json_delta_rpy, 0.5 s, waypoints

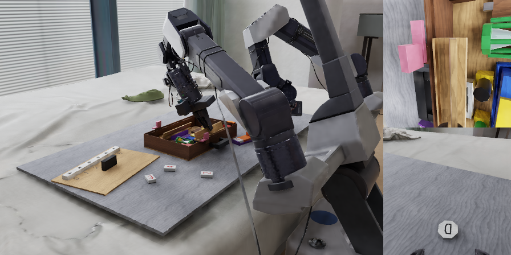R 185 -248 62, 34 -72 -61, -90 -43 0, 42. L 304 40 78, -40 -23 -89, 92 -4 -40, 3. Camera -256 941 436, 54 -78 -32, -82 -57 0

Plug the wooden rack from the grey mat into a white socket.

{"right": {"position": {"x": 0.1, "y": 0.2, "z": 0.2}, "grip": 0.45}, "left": {"position": {"x": 1.4, "y": 0.8, "z": -7.9}, "rotation": {"roll": -0.1, "pitch": 0.1, "yaw": 0.1}, "grip": 0.00}}
